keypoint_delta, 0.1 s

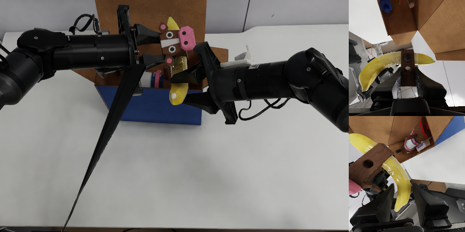R -11 550 293, -84 51 21, 36 80 -49, 43. L -43 521 362, 91 34 25, -16 -26 95, 30. Camera 851, -5 92 40, 100 5 0

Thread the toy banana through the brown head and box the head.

R519490496498496501501503496 L499500502505508473495492530
